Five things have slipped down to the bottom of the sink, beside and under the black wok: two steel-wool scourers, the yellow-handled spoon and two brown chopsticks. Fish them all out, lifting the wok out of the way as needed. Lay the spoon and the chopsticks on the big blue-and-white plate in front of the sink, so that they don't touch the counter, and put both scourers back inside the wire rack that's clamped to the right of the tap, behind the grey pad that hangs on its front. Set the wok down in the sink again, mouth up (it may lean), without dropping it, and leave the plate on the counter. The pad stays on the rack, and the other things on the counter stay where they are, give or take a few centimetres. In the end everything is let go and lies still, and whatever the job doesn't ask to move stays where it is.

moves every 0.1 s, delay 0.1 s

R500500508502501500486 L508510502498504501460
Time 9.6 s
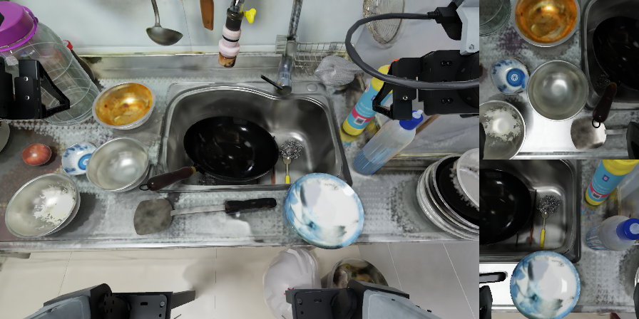C561 R562563311497588548600501505098 L427563309500587550600499503098

R500499517504501500486 L515521504496508501460
R500499533508502500493 L531540508492516502465
R499499544510503500500 L541552509490521503484
R498500551512505500500 L549562510488526504493
R498500554512506501500 L549567511486527505500
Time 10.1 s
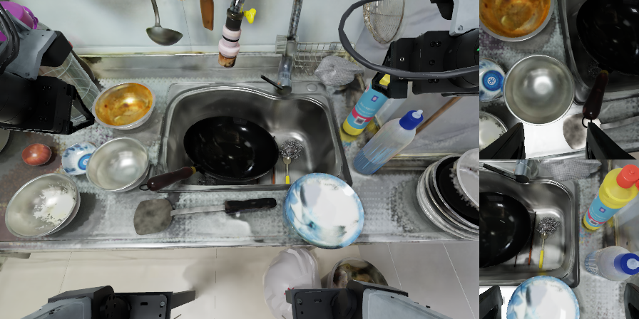C561 R562562323497582558600500505085 L438577312507591542599499485044

R499501554512507501500 L550569511485528505500
R500501555512507501500 L550570511486529505500
R499502550511507501500 L546569509487529505500
R499502545510507501500 L542569508486529504500
R500502534507506501500 L532565505491520503500
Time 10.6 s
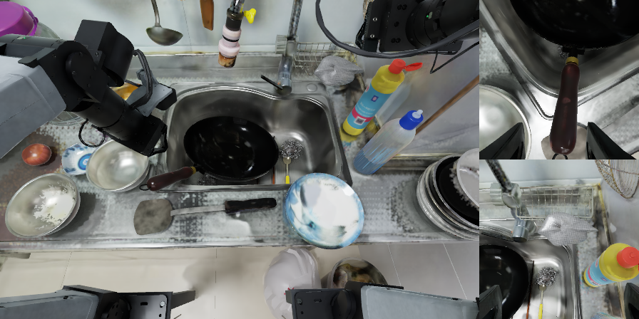C561 R561561347501568573600500499085 L459606318514597518587497450044

R501502526506505500500 L524561504495512502500
R501500515504504500500 L515546499497506500500
R499499508502503500500 L509536498498503500500
R499500504 L505521497
R499500504 L504510497
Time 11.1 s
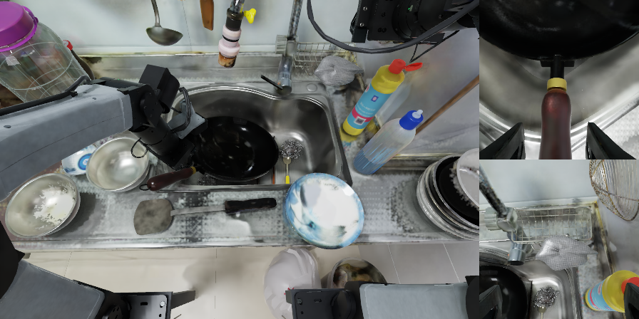C561 R562562354504564577600500496085 L466628320513598511579496439044

R499499503 L504503498
R499498503 L504502499
R499498503 L504502499
R500498502 L504502499
R500497501 L503502499
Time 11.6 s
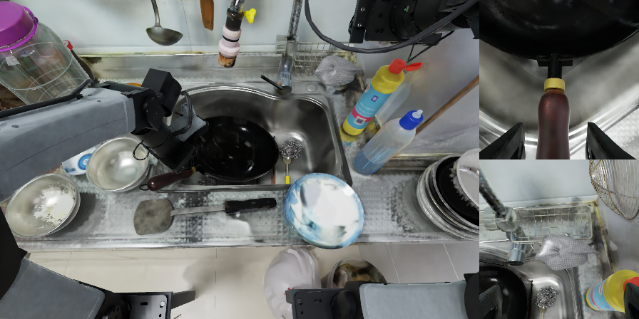C561 R561563355504564577600500494085 L466629320513599511579496439044

R500497501 L502502499
R500497500
R500497500
R500497500
R500497500
R500497500
R499498500
R500498500 L499509503500501499500
R500498500 L498519506501502499500
R500498500 L497530502
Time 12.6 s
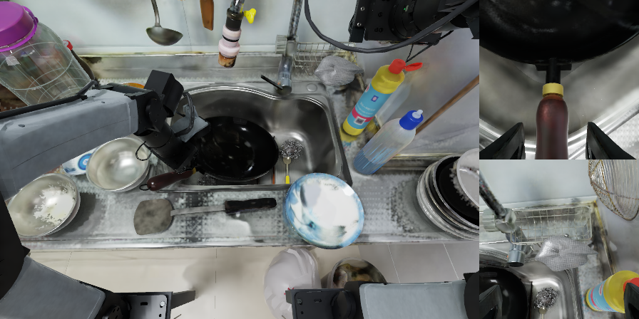C561 R562563355505564577600500494085 L467631321514598512578496438044

R500498500 L496534498
R500498500 L496530496
R499498500 L496524496
R500498500 L497513497
L497505499
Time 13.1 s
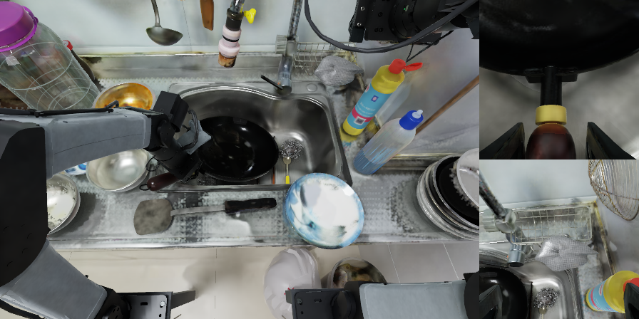C561 R562562355505564577600500494085 L467643320515598511577496436044

L497500501
L497499502
L497499502
L497499502
L498499502
L498499501
L498499501
L498499502
L498499501
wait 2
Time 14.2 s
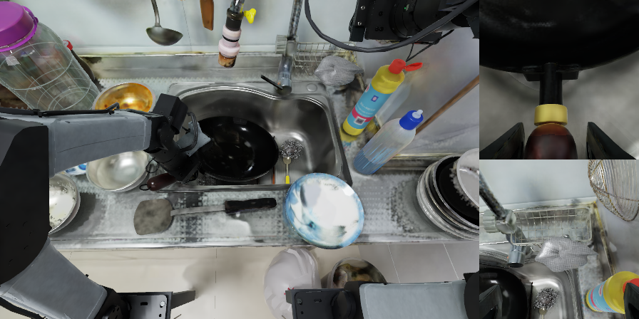C561 R562562355505563577600500494085 L467644320515598511577495436044

hold
L500499501500500500460
L500499501500500500460
L500499500500500500470
L500499500500500500470
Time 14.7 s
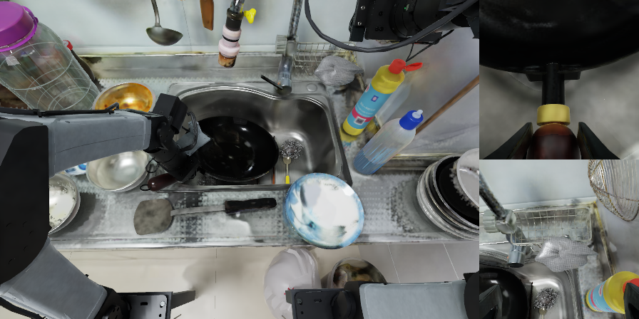C561 R562562355505563577600500494085 L467644320515598511577496437032

L500499500500500500469
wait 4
L501495501
L501490501
L501481503502500499490
L502472504503500498490
L503462505504500497490
L505453508506500496490
L507448513509500495490
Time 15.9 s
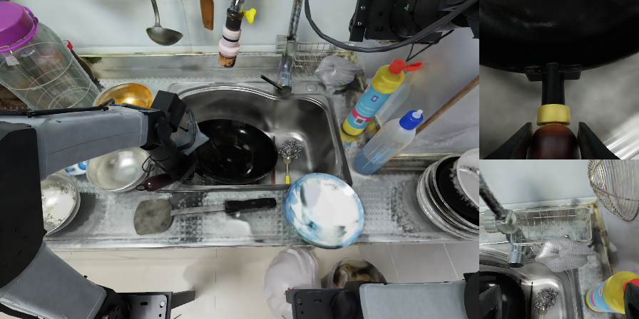C561 R562562355505563577600500494085 L465641317513599506577493437032

L509445518511500494490
L510446522513500493490
L512446527516501492490
L514450530517501492490
L515452532518501491490
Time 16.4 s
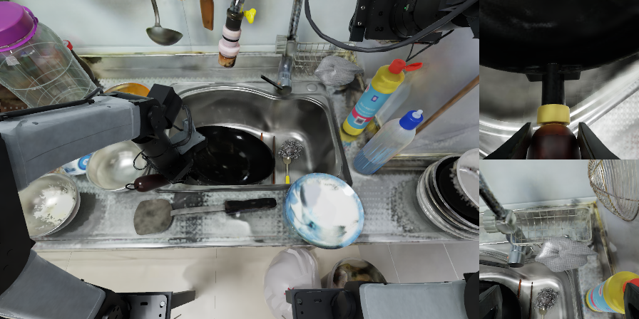C561 R562562355505563577600500494085 L464635313510599499578491438032

L516454533519501491490
L517455533519501490490
L517455532519501490490
L517455532519501490490
L516456531518501490490
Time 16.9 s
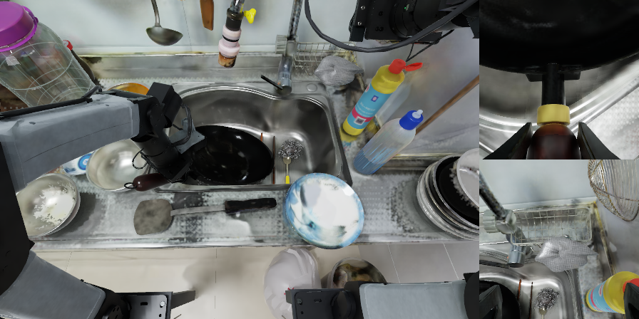C561 R562562355505563577600500494085 L463634313510600500578492438032

L515461528516501491490
L513471520512501492490
L509484508506501495490
L504497502
L501501502
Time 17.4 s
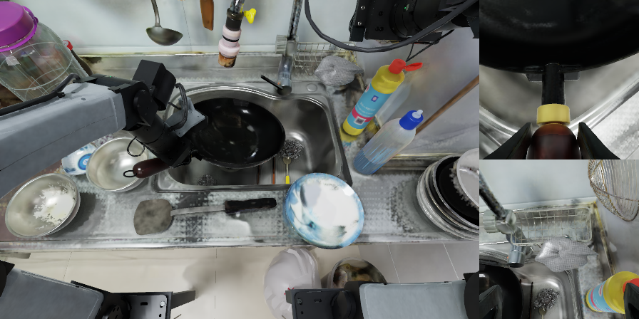C561 R562562355505563577600500494085 L467623320518597514577494437032

L500501502
L500501502
hold
L500501502
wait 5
L498496498499500500490
L497490494499501499490
L494480487498502498490
L491469480497504497490
L487456471496506496490
L487448467496508494490
R497511499499502501500 L485443465499506493490
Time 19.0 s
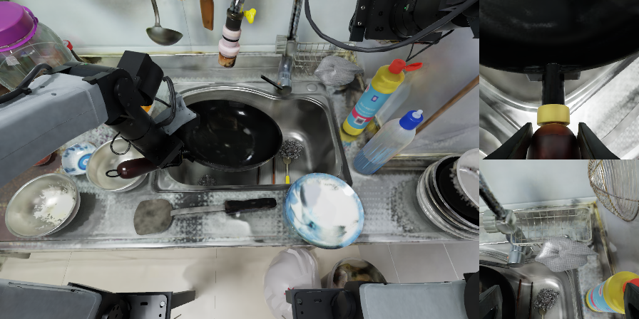C561 R562562355505563577600500494085 L463615315517598509576493436032

R494522498497503501500 L485441465502504492490
R487549494493506502500 L480442466506498492490
R483572490489509503500 L475444468508492493490
R482587488486512504500 L472452470508486495490
R483590486486515504500 L470461473506482498490
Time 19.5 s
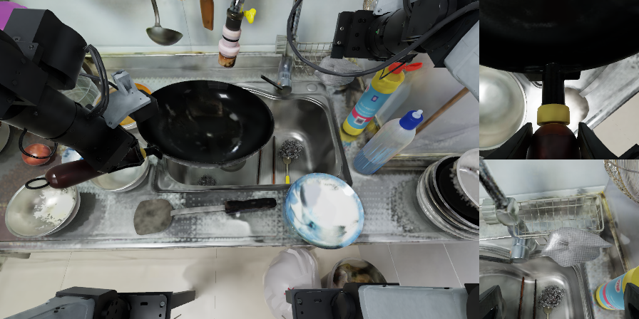C561 R556574355506566575600501491085 L451590303520596520579496439032

R484591486486516503500 L469472475502480499490
R485595487485517503500 L467481477499478500490
R488601488484517503500 L466489479497476500490
R489603487484517503500 L466492481497475501490
R490602486484517502500 L469493483497476500490
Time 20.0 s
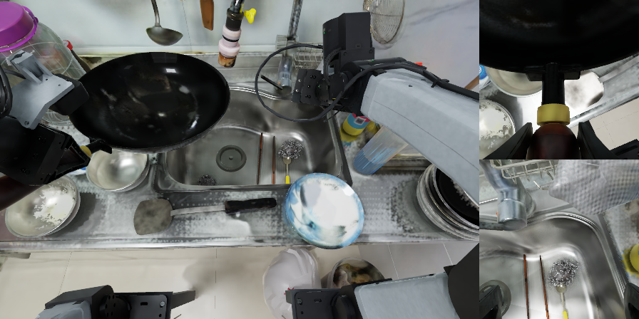C561 R547606353512576564597504477085 L437578296509594533593504463032

R491601486484517502500 L472494485497478500490
R493600488485516502500 L478495487498481499490
R496600489486515502500 L482497489498484499490
R501598493487514501500 L487499490497487498490
R504595497488513500500 L489500491497490498490
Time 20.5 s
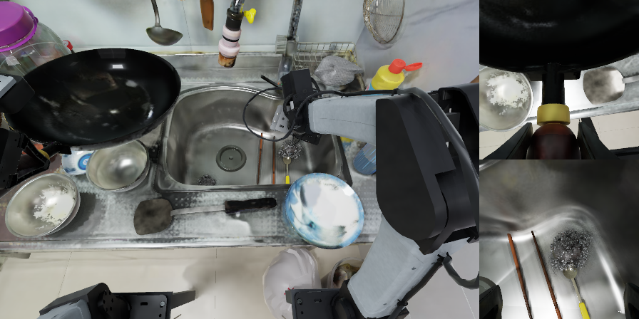C561 R542642353518585549592503461085 L425574292498593535599507488032

R508580506492509500500 L494501492497493498490
R511566513496506499500 L497502494497495498490
R513549512498504499500 L500503495497497498490
R515541507497504499500 L501503495497497498490
R513528499497503498500 L501503495497497498490
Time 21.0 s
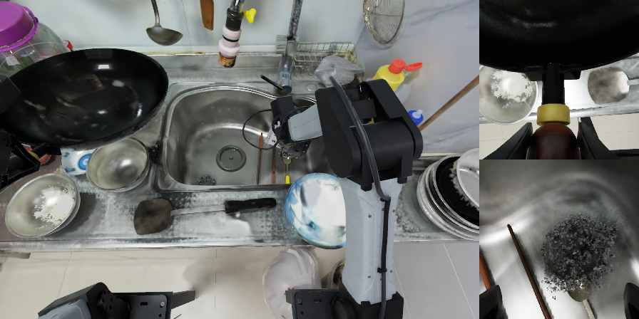C561 R543669359520588542589501455085 L423574291496593535599507493032

R509519496497502499500 L501502495497497498490
R506513493497501499500 L501502496497498498490
R506512493497501499500 L500502498
R506513492496501499500
R506513492496501499500
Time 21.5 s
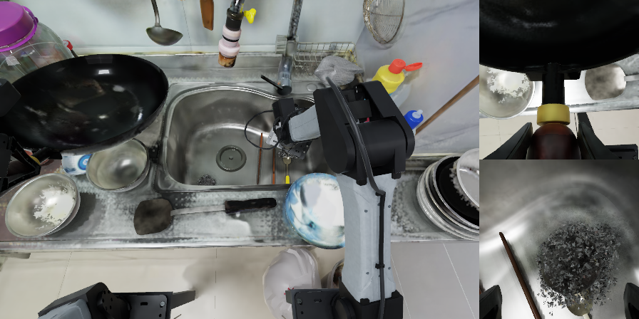C561 R544671360521588542589502454085 L424574289497594533600506494032

R506511493497501499500
R504508494
R502504496
R501503497
R501502497
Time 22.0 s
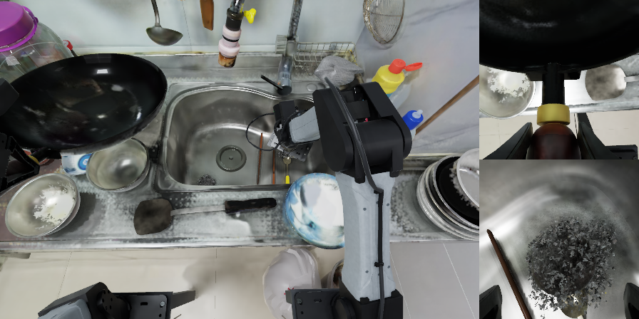C561 R545674359521589540588500453085 L423574289496594533600506495032

R501502497
R501501498
R501501498
R501501498
R501501498
R501501498
R501501498
R501501498
R501501498
R501501498
R502507500
R504513503
R506522508
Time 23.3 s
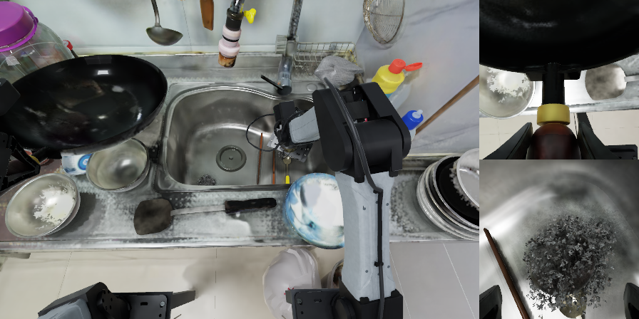C561 R545675359521589540588500453085 L423575290497594533600505495032

R507525516
R505518521503499500500
R503511522504499501500
R499502519504499501500
R497497516504499501500
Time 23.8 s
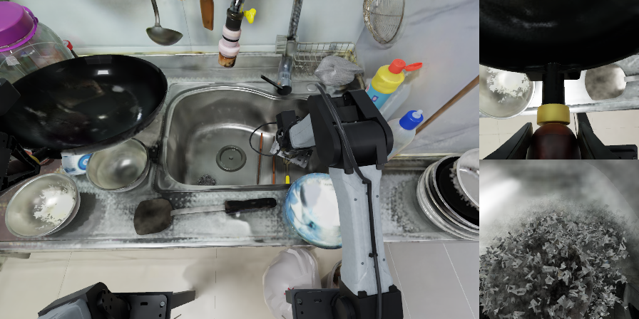C561 R549686359523590536588497452084 L423575290497594533600505495032

R497497511503499501460
R497497511503499501460
R497497510503499501460
R497496510503499501460
R497496509502499501466
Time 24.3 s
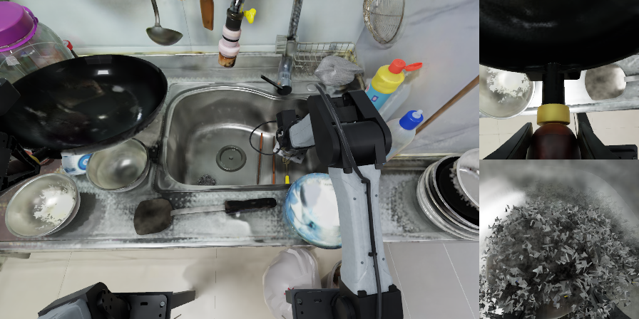C561 R549687361523590538588498452031 L423575290497594533600505495032

R497496507502499501474
R498497505501499501474
R498498503501499501474
R496487499
R494477494
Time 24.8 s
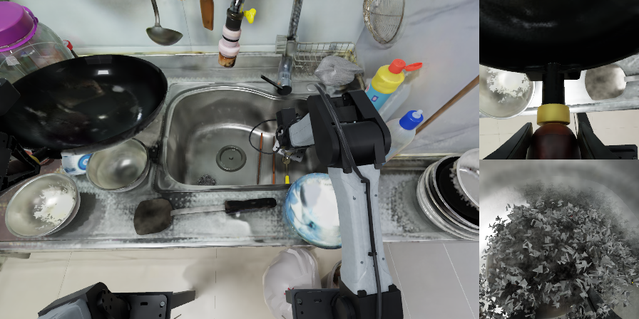C561 R549686362522589539588498453027 L423575290497594533600505495032

R492465489
R491452487
R491458495
R491471499
R493486496
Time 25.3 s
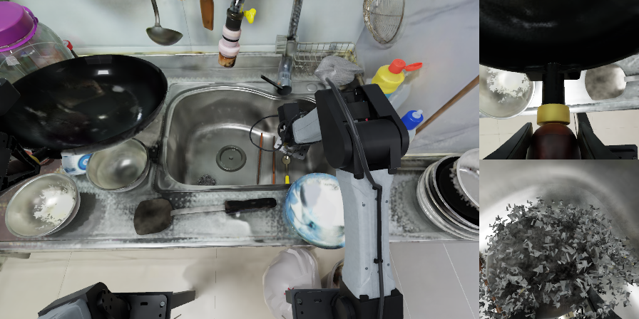C561 R548677360522589540588499453027 L423575290497594533600505495032

R495492492
R495492492
R495491496
R497490502
R499493502
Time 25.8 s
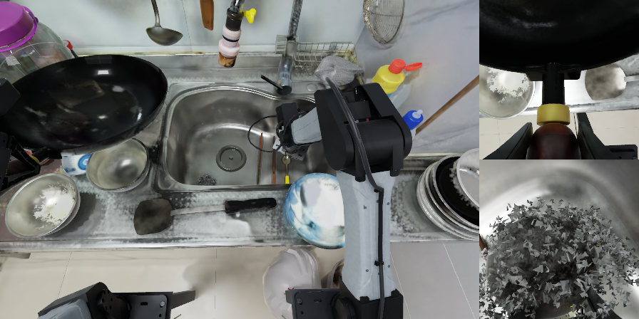C561 R547675358522590539588499453027 L423575290497594533600505495032

R501498500
R502501498
R502502498
R501501499
hold
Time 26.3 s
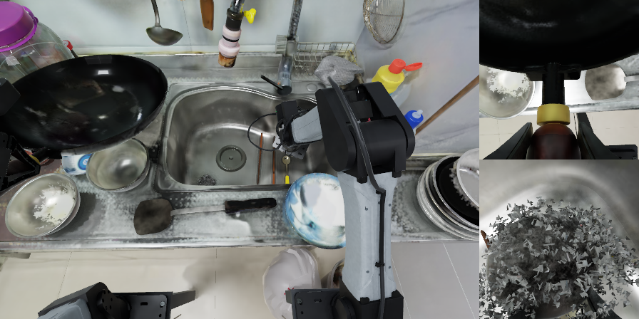C561 R547674358522589540588500453027 L423575290497594533600505495032

hold
R499489498
R497477495501500499490
R493452493504500499490
R490433494507499499490
R489419496509499498490
R490416498510499498490
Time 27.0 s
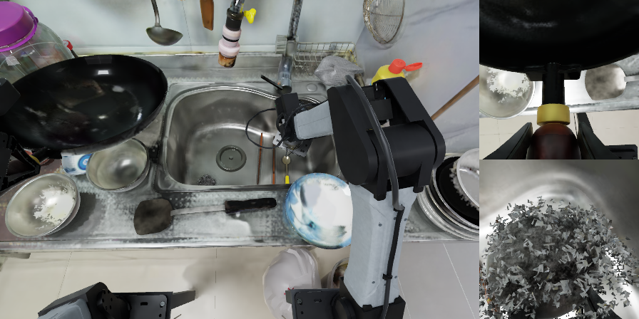C561 R545662354523589540588498453027 L423575290497594533600505495032

R493417500509499498490
R496419502508498498490
R498418509509497499490
R498411520511496499490
R499407529512494499490
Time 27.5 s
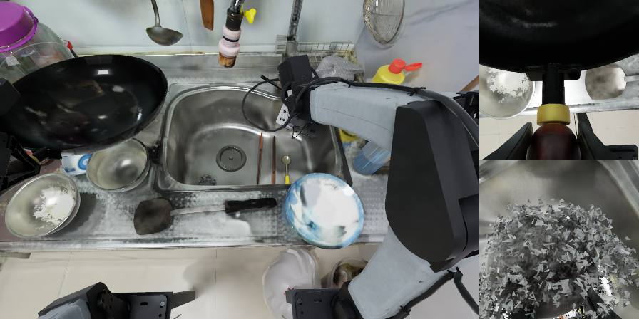C561 R543626351524585548590500456027 L423575290497594533600505495032

R502407533512492499490
R508415540511489498490
R513421544509486498490
R517438548507483498490
R516459552504481498490
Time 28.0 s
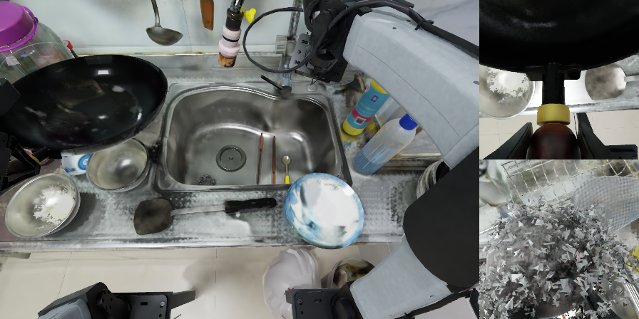C561 R545588364520576562593505465027 L423575290497594533600505495032

R514497552497480497490
R512518554494479497490
R510534551493480498490
R509540549493482498490
R506541541494486500490
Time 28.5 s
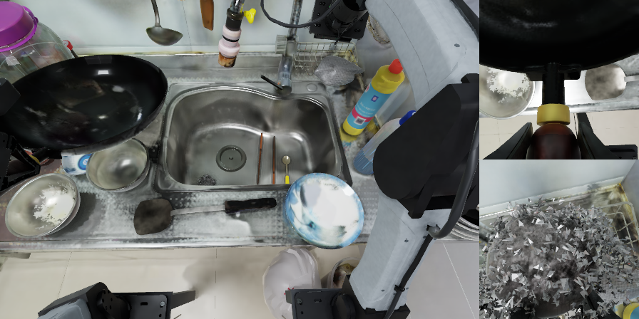C561 R552585382511577563598500482027 L423575290497594533600505495032

R503540536497490501490
R502540529498493501490
R502540526498495502490
R502535524500497502490
R503531521500497502490
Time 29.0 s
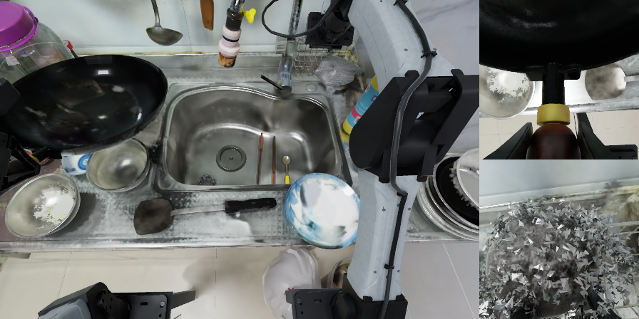C561 R553598392508580559599498490027 L423575290497594533600505495032

R504521515500498502490
R503514512500498502490
R503510510501498502490
R503509508501498502490
R504511507500498502524
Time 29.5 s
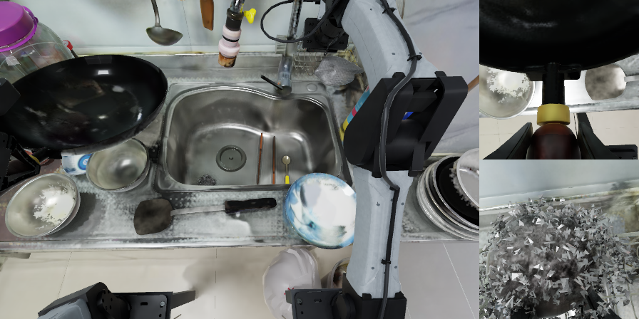C561 R553603395507580559600498491027 L423575290497594533600505495032

R503511506500498502524
R503511505499498502520
R501510504
R499506503
hold
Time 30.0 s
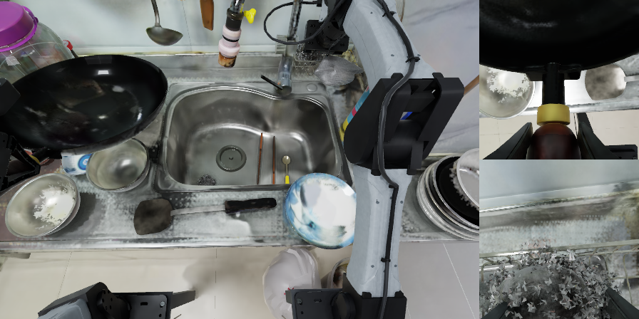C561 R554606397505580559600500492050 L423575290497594533600505495032

R499487493
R499476486
R497457475
R496438464
R488437454502499503512
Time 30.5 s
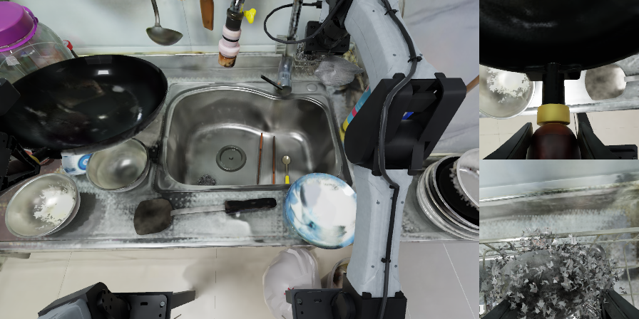C561 R554603393504583556600499493050 L423575290497594533600505495032

R481445449501498507512
R467473438496497511506
R454497431493496514500
R443519430491495515500
R439527433491495515500
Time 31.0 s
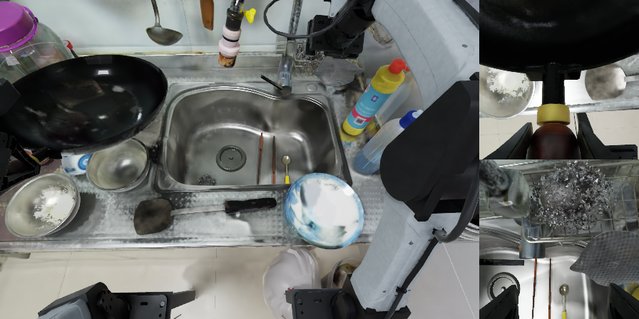C561 R546592371495585552600508497062 L423575290497594533600505495032

R441534437492496513500
R442539440492497512500
R443544444491498510500
R444546447490499509500
R444549451490499507500
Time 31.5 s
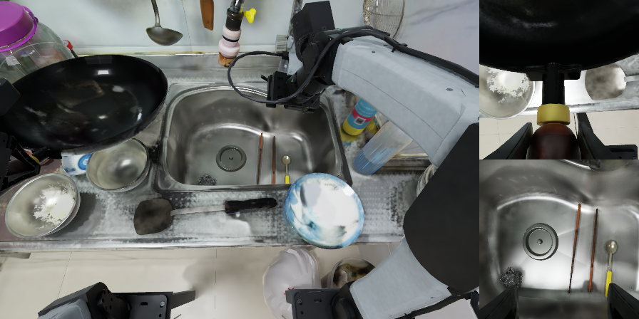C561 R523611348479589540598521503062 L423575290497594533600505495032

R444550454489499505500
R442551459488499502500
R442558464486499499500
R444569467484500495500
R447570472485501492500
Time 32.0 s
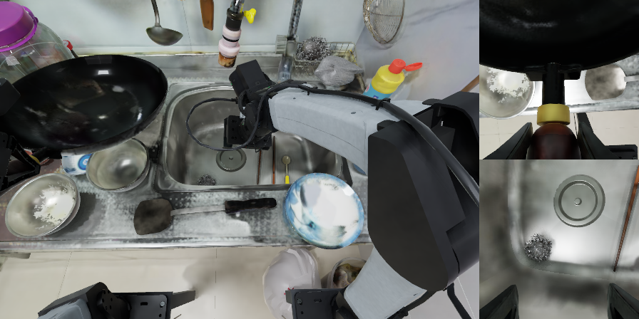C561 R498632332473593524596525507062 L423575290497594533600505495032

R448565483490502490500
R449560492494503488500
R463559498498504490500
R477559501500505492500
R491547504501505495500
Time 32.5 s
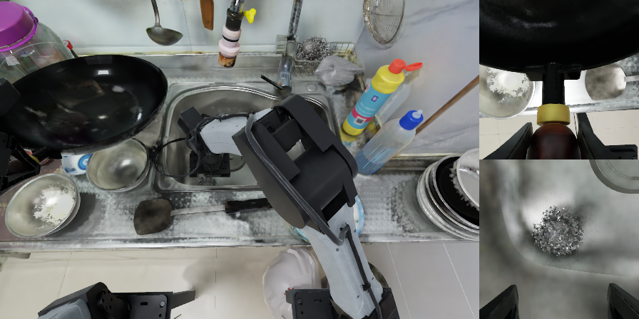C561 R477661325484598508599515508062 L423575290497594533600505495032

R495535507502504496500
R496516505503503498500
R497505504504502498500
R498500502503502498500
R499500501503501498500
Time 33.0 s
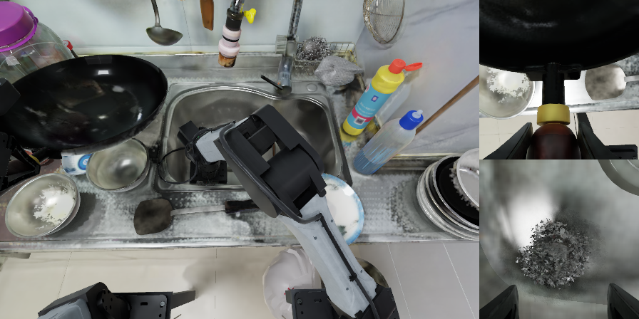C561 R476673326487599507599513505062 L423575290497594533600505495032

R498500501503501498500
R499500501502501498500
hold
hold
hold
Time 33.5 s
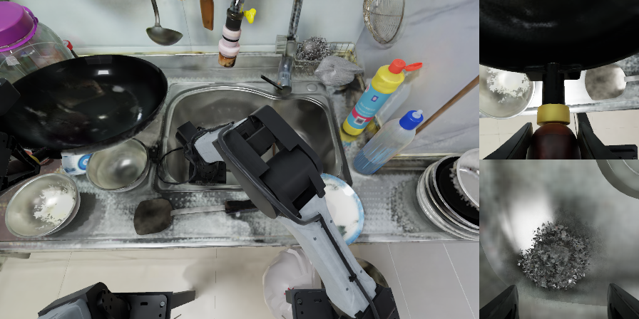C561 R475673327488599509599512504062 L423575290497594533600505495032

hold
hold
hold
R498507499
R496514500
R494525501
